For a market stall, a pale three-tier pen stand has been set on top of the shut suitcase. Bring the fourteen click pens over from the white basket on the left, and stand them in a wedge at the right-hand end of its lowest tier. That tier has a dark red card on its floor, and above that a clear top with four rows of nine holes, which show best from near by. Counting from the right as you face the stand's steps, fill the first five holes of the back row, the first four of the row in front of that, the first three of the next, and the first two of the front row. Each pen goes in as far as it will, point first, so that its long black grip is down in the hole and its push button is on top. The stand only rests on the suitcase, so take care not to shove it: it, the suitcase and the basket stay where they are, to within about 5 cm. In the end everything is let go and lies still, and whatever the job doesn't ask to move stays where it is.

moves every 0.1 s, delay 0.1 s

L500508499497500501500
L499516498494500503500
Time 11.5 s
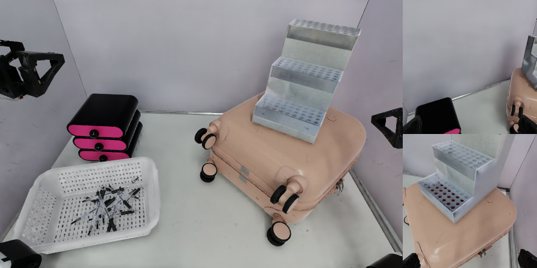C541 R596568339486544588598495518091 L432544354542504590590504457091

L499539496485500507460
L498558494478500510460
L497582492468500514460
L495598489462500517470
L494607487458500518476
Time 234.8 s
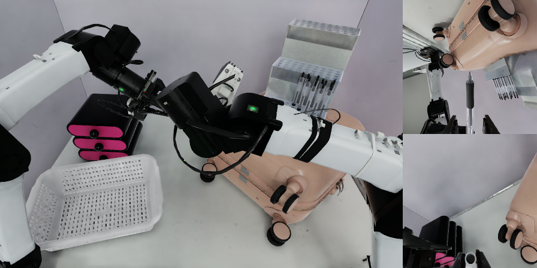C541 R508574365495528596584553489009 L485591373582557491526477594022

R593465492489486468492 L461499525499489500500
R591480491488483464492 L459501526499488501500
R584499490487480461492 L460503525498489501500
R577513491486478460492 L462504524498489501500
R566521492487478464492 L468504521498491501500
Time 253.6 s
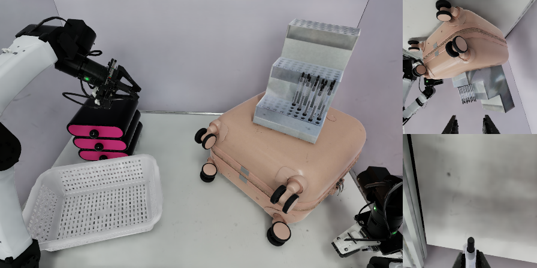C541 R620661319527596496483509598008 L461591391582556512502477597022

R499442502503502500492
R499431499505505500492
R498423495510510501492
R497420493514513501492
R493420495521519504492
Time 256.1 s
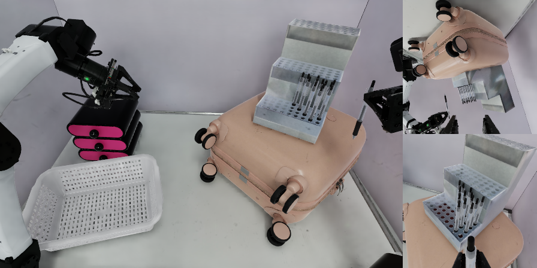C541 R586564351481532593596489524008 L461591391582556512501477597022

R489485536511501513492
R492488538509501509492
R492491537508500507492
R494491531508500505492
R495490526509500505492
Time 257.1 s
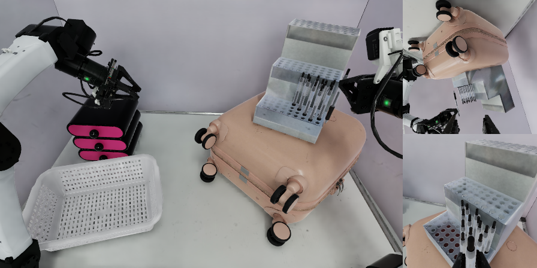C541 R582565366478526594597499523008 L461591391582556512501477597022

R501489508507501502492
R501490508506501502492
R500491506506501502492
R499491504505500501492
R500493502504500501492
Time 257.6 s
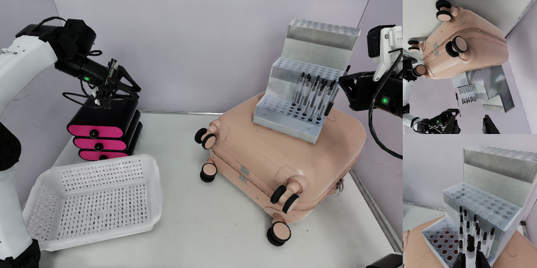C541 R582564368478522595597500522008 L461591391582556512501477597022

R500495500
R501498499
hold
R500502499
R500501498
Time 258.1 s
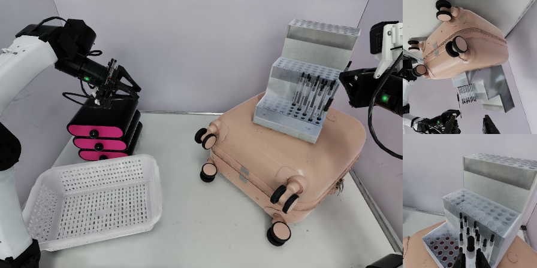C541 R582562369478519596598500522008 L461591391582556512501477597022

R500501498
R500501498
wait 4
R500502500
R500502500
hold
hold
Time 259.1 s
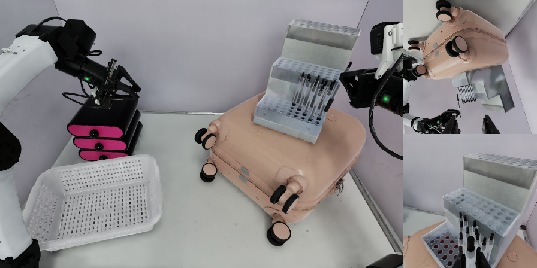C541 R582562369478520596598500522008 L461591391582556512501477597022

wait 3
R499500501
R498500501
R497504502
R497507503501501499492
R497513503
R497515503
R500513502504502501492
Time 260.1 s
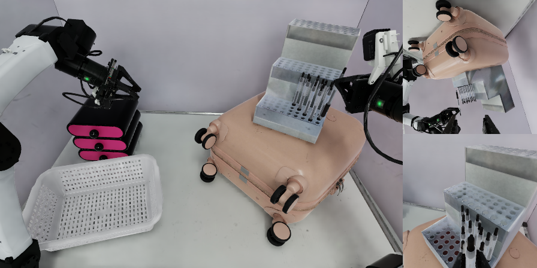C541 R581567369478523595597499523008 L461591391582556512501477597022

R502511502505502502492
R502515503504502501492
R501519504
R500520504
R501521503
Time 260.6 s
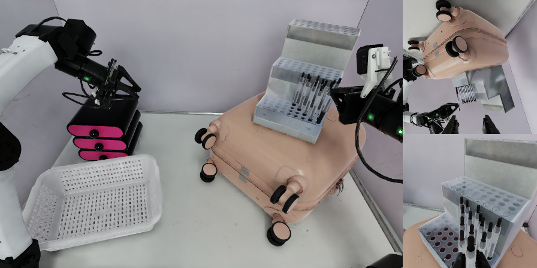C541 R581573369478519596597498523008 L461591391582556512501477597022

R501518503499501500492
R501514504497501500492
R500509505496501500492
R499510506494500500492
R499509506493500500492
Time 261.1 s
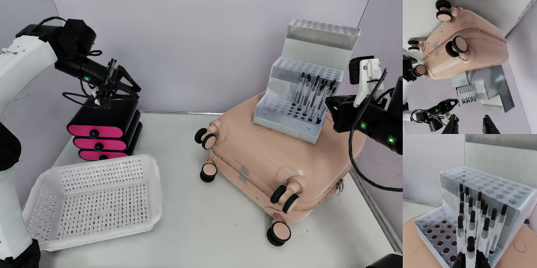C541 R581579370479522595597498523008 L461591391582556512501477597022

R499504505494500500492
R500500503496501501492
R501500502497501501492
hold
hold
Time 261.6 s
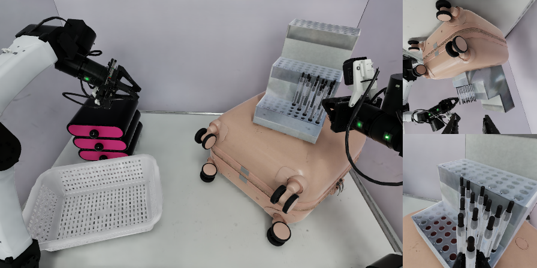C541 R580581371479526594597497523008 L461591391582556512501477597022

R501500501498501501514
R501500501498501501508
R501500500499501502507
R501496500
R501492500502500502500
R501492500503500501500
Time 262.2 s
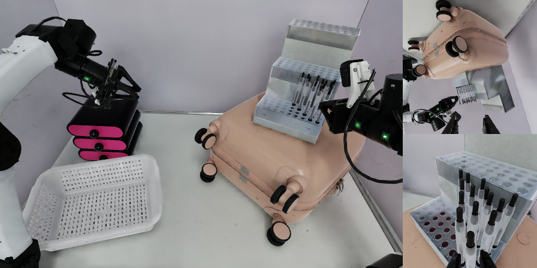C541 R580583372479530593597498523017 L461591391582556512501477597022

R500492500
R500494496
R501494493
R503492485
R504492479
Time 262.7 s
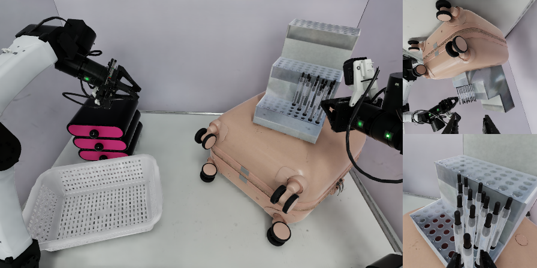C541 R581581371479528594598499522017 L461591391582556512501477597022

R506489472
R506487468
R507485470
R508486473497502498500
R508491479496503498500
